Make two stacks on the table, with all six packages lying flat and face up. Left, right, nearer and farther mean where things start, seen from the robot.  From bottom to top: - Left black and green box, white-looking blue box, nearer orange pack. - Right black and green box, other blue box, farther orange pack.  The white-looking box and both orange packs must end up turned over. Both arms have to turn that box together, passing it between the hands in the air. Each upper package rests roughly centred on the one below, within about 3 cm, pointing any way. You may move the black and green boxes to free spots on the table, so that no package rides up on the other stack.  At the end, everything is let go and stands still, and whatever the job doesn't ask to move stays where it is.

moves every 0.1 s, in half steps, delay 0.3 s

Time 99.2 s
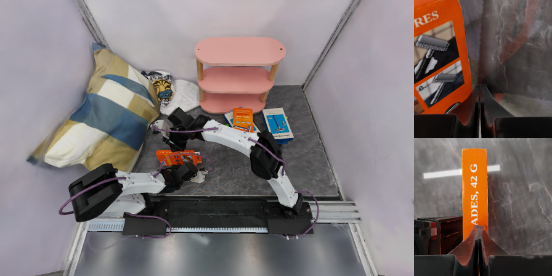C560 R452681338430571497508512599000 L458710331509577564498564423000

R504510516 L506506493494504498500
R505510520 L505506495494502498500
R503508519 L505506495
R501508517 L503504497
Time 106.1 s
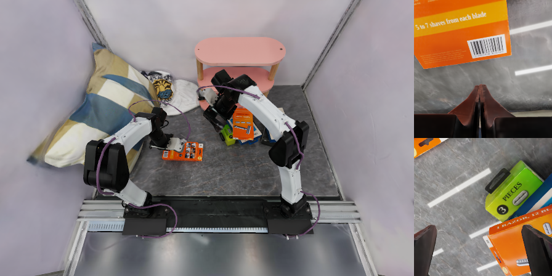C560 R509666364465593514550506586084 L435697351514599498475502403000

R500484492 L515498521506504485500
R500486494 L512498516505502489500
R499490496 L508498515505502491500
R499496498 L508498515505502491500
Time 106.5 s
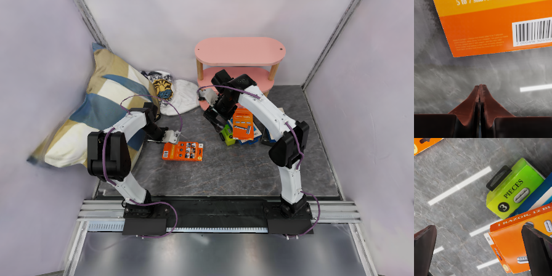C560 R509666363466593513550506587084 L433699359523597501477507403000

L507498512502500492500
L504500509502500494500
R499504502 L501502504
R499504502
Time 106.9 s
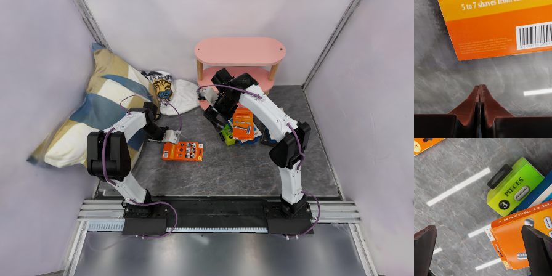C560 R509664362465593514549505587084 L434699360526597502476509403000

hold
hold
hold
hold
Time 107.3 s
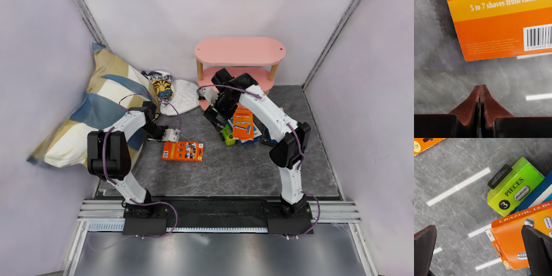C560 R509664362465593514549505587084 L434699361528596503477510403000

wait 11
R489514501495500503460 L499508498
R481524503492500506460 L499514498
R453556505481496517460 L497528497
R429586509470496525460 L495544496500498500500
R402626510457492536460 L498550493
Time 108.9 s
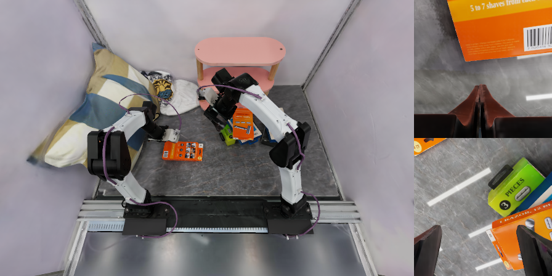C560 R509664362464592513549506587060 L434699361528596503477510403000

R384650507447490541474 L502548494
R378650505445492547500 L517530499
R378636505447492549500 L531516500
R394598508456496546500 L551508498
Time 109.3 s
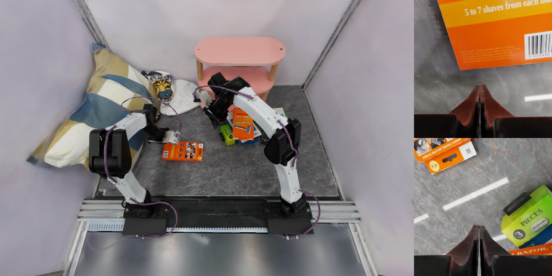C560 R499674363453589501543522588001 L434704361528596502477509403000

R408564510466496540500 L566508495
R441526502477498529500 L577508492
R466502497484500518500 L577506492
R484496489489500511500 L574504496498494501500
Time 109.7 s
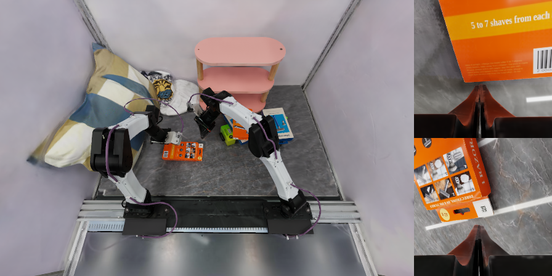C560 R484697364439576478533549580000 L437706362528596504477511403000

R490496491490502507500 L575502500499492502500
R493498494493502504500 L569498507502492501500
R496500493493502502500 L565494512504492501500
R498502493493502502500 L542488514504494499500
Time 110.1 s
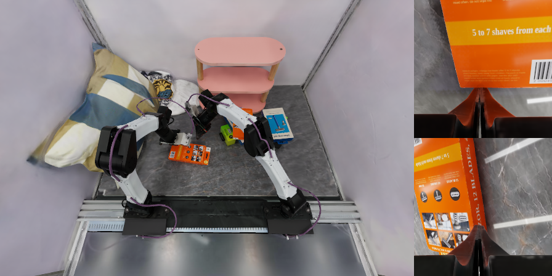C560 R478699365433569474528556578000 L448707360528596502476509403000

R499504496 L523486513504494499500
R501506496 L499476510504496499500
R504508495 L483468508506496502500
R505508497 L486446490515504506500
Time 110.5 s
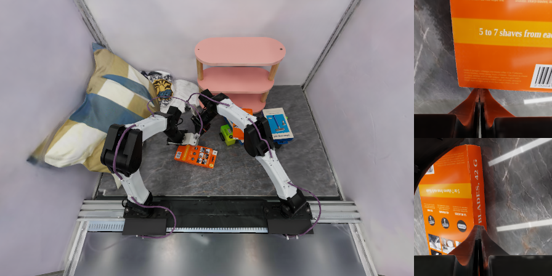C560 R477698365431567473527558577000 L455708360527596501477508403000

R505506497 L492428471524510511500
L516416434546520515500
L539422397562526522500
L565454371577530515500
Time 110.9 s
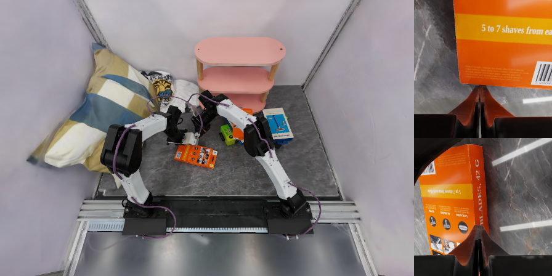C560 R477699364431567472527560576000 L455706360526596503477509403000

R501496502 L574476377588524506500
R501496502 L560494413584510490500
R501496502 L553498444576500480500
R501496502 L537490485556488476500
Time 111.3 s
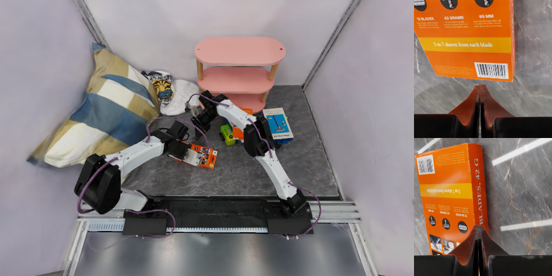C560 R478700364431567472527560575000 L461697340521595523457530415000

R501496502 L525482507542482476500
L517474521529482477500
L511476522520484481500
L506480514514490485500
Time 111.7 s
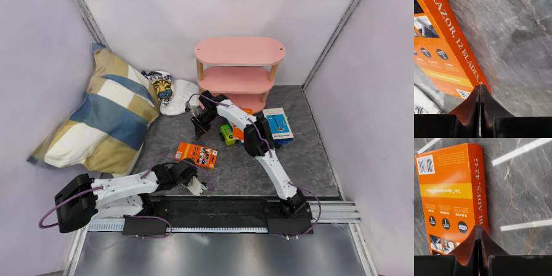C560 R478700364431567472527560575000 L468701325527585545448552433000

L506484510511492489500
L506484508511494489500
L504486507509494490500
L505488505508496492500
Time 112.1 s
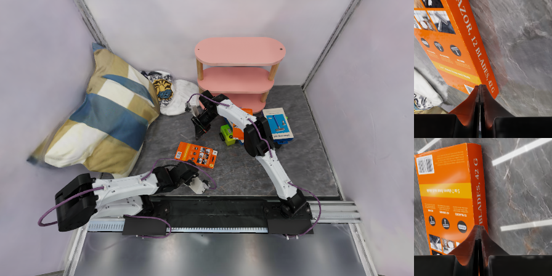C560 R478700364431567472527560575000 L469699327528581552453559434000

L503492503506498493500
hold
hold
hold
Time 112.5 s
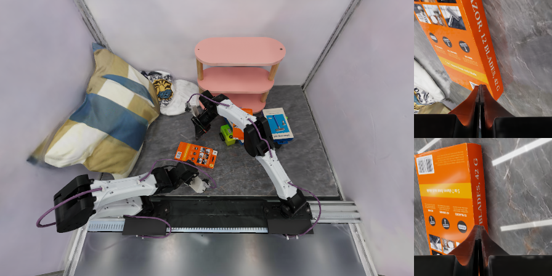C560 R478700364431567472527560575000 L470698328530578556457563435000

hold
hold
hold
R498502501 L501506498
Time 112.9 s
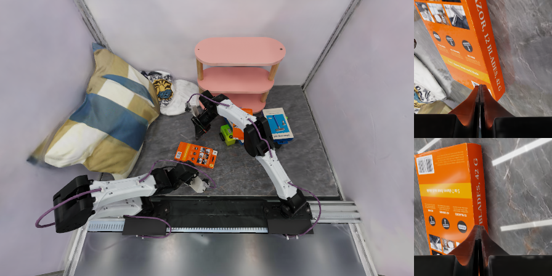C560 R478700364431567472527560575000 L470697329531576557458564436000

R498504501501498498500 L501510498498500501500
R496516499 L502522499498498501500
R494526498501494498500 L502534501498496501500
R493542496501492498500 L502548501498494501500
R489554495501492498500 L502552501499494502500
R492566492499492498500 L505540504501494498500
R492574492497492497500 L509530507503494497500
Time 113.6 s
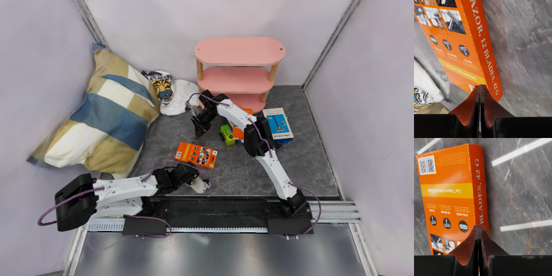C560 R478699364431567472527559576000 L470700328530577556459564435000

R493572490497494497500 L509516511503496497500
R494572484495494496500 L507510510
R493568479495494496500 L505506512
R492560477495496496500 L503506513
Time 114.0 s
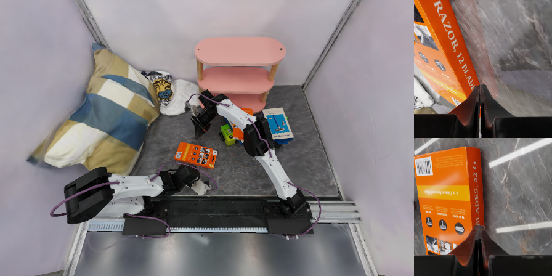C560 R477700365431567473525558577000 L470707328528578556459563434000

R488550470497496497500 L502506521
R485542465 L505504526
R483524464 L507502535
R478500469 L514496539
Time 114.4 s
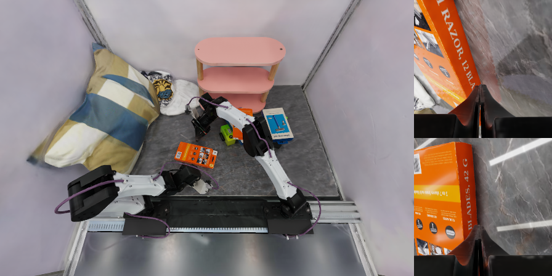C560 R478705364431567471526559577000 L471707329529576558461564434000

R480498474506498502500 L521490537
R481496478 L526486532
R484488483 L526486526502504494500
R485480481 L527484522504504495500
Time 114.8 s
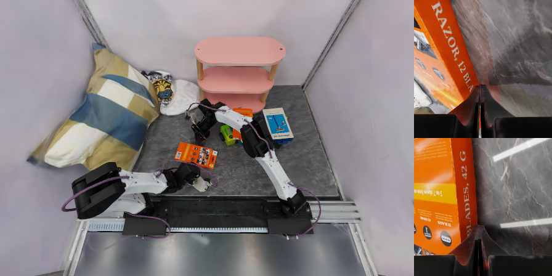C560 R477709359432567469525560576000 L469709332525578557460562433000

R484466477 L526484520504504493500
R485452473 L524486517504504493500
R483438464 L523488515504504493500
R483430456496496501500 L522490510504504495500
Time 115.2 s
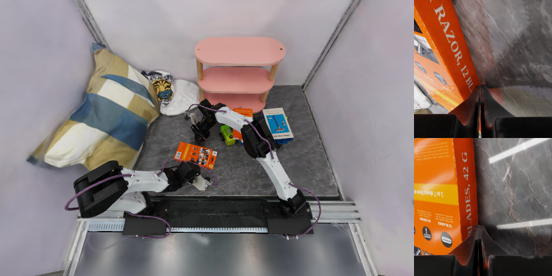C560 R477709359432568472526558577000 L469710333525579557460562432000

R482430445494496498500 L519492505504502495500
R481434434492496498500 L517496499504502495500
R482444424493496496500 L512498495504502495500
R482454416493496494500 L509500490
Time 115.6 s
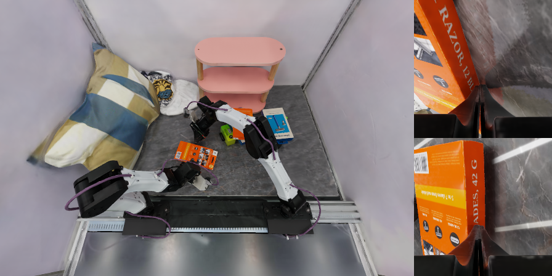C560 R476702358431568474525556579000 L470710333526578557460562432000

R481464414498496491500 L505500491
R477472412505498489500 L503500490
R471482411514496485500 L501500488
R471492411521496483500 L500500484
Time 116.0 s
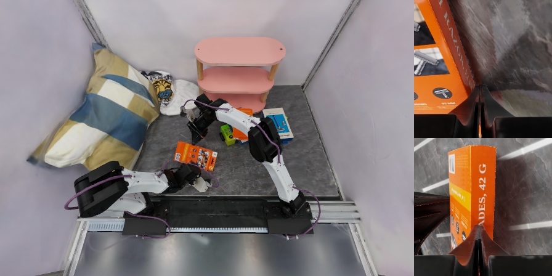C560 R474692352431568474524555580000 L470710331526578557459562433000

R471506419522496481500 L500500484
R478520431522498479500 L500498484
R488532453516500480500 L500498485
R496534478515504483500 L495498488
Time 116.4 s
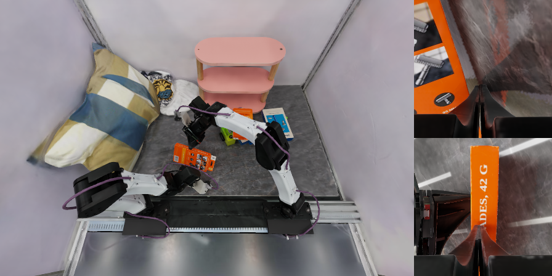C560 R471684341434572480524546585000 L470710329527577558460564434000

R499518502511506491500 L490502491
R499508512510506494500 L485506494496498505500
R495502511509504498500 L487506494496498507500
R494500507506504500500 L487506494496498507500
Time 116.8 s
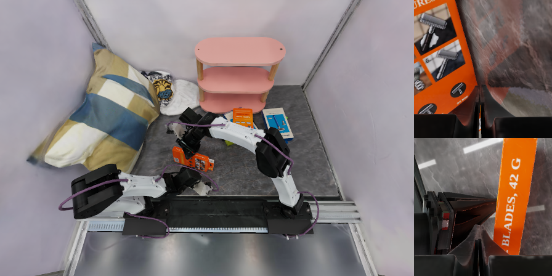C560 R469686331441579482524538589000 L472709328530575558462566435000

R494498507506504500500 L487506496496498505500
R494498507 L490504497
R494498507 L496502499
R496498505
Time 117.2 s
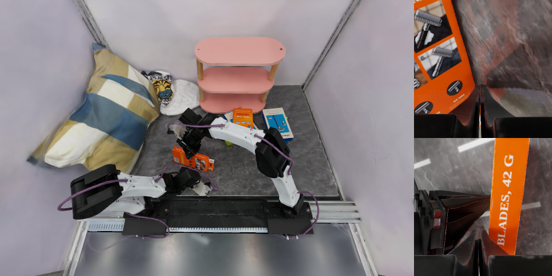C560 R469687332442580485526536590000 L471710327529576558461565434000

R497496503
hold
hold
hold
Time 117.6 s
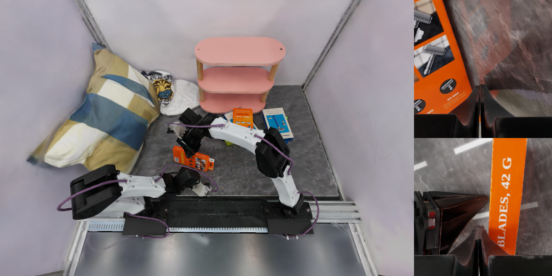C560 R469687334442581488528534590000 L470710327528577557461564433000

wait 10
R499496498 L499498498
R499492496 L498498493
R499478496 L493492479
R499464496 L491488466
R505452504512502495500 L480476445
R507446512525502491500 L469472433
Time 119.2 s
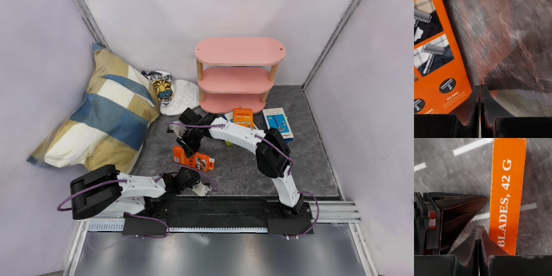C560 R469687334442581488528533590000 L470710327528577558461564433000

R517460519540506482540 L466460420497504512500
R524474525551506475540 L468450414494508521500
R525490528548506476540 L492428410491524533540
R527502530539506478526 L521402410487534538540
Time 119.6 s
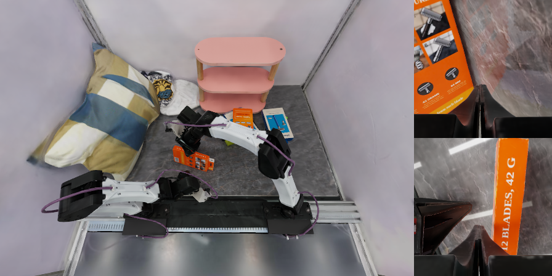C560 R469682333444582492529528591003 L471705319533575557462566436000

R524510527526506482523 L539392413486544544540
R522514525516504488513 L543396412484552551540
R515514519511502491500 L528422423484550551540
R513512512506500493500 L516438434487546548530
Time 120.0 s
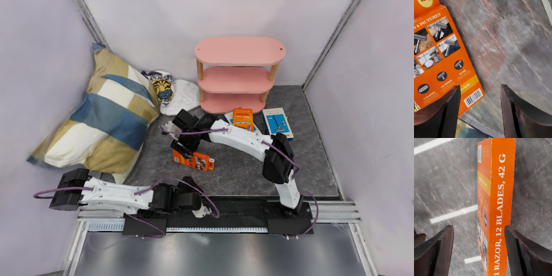C560 R470678335450586509532508594056 L476693305536580549446560441040

R509508511505500495500 L497466458489534539508
R508506508505500495500 L487484473493524531500
R506506508 L483496487496516522500
R505504505 L486496490496512515500
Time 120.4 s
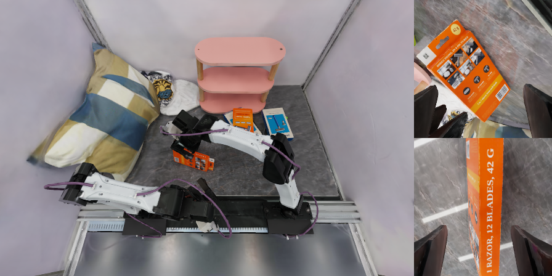C560 R472679336453587513533504594063 L485679294531588537427547451083

R503502505 L494494490497510510500
L496494491496508507500
L498492491496508505500
L500494492496506505500
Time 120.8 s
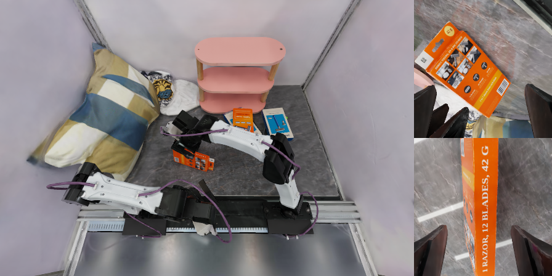C560 R473680337455588515533501594063 L483679292526590534420540454084

L500496494499504504500
hold
hold
hold
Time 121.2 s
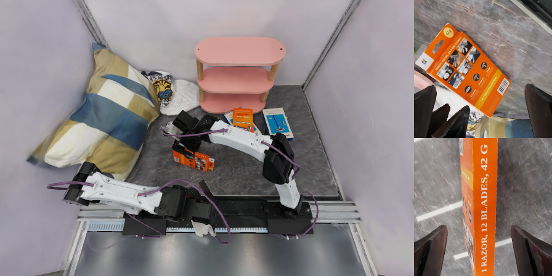C560 R473680337455588515533501594063 L483678291525591532419538456084

hold
hold
R498504499
R498510499
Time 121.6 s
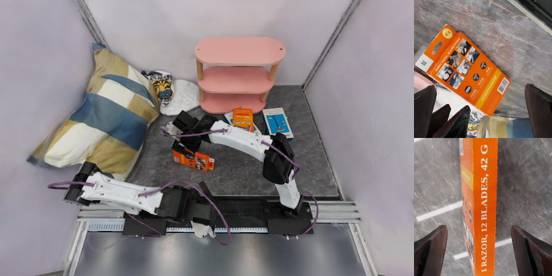C560 R473680337455588515533501594063 L483678291524592532418536457084

R501526498
R505544497
R508560494
R505564495
R501556498
R498548501502502507500
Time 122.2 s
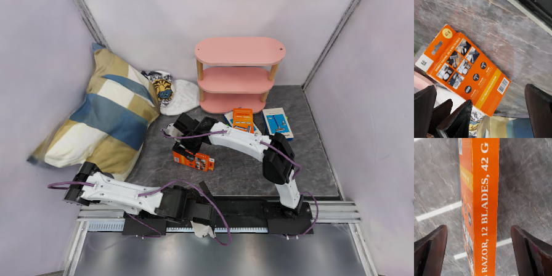C560 R473684336456588515533501594063 L483678291524592532418536457084

R493530504504502507460
R493520504504502507460
R491506504502500507460
R497506503503500503474
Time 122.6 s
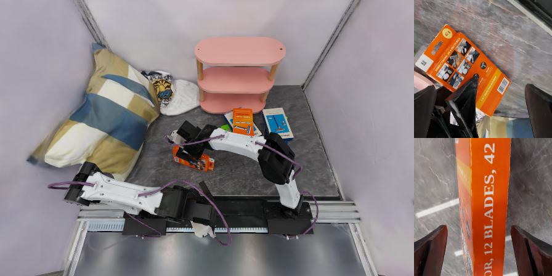C560 R475695335457589514533501594058 L483678291524592532418536457084

R500504500502500501476
R500502500500500500477
R500490500500500500477
R500478500500500500477
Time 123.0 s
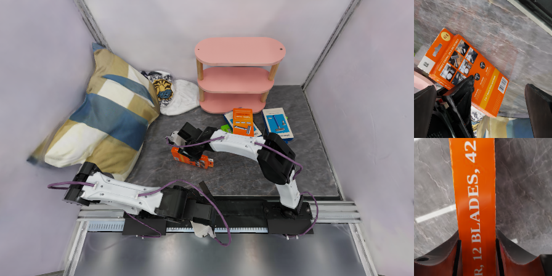C560 R474696336455588515533501594023 L483678291524592532418536457084

R508448502502502501490
R517418507502502499490
R543384518510506494490
R564360530516510494490
R604362546525516486490
R636376557527520478490
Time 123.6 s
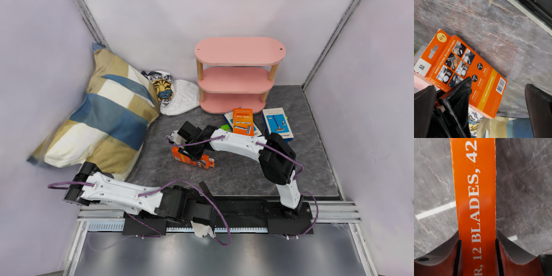C560 R476692335456589515533501594023 L483678291524592532418536457084

R657398563530522473490
R665416565531522469490
R670434566532524465490
R677450564533524464490
